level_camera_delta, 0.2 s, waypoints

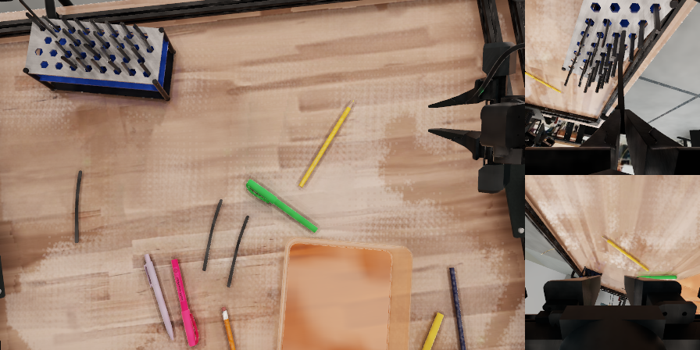R 245 582 147, -77 61 16, 8 34 -94, 30. L -313 486 280, 64 76 12, -34 15 93, 3. Camera 699, 0 99 12, 100 0 0

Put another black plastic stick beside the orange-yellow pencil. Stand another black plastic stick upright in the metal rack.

R500500500500501500499 L501514498500501500497
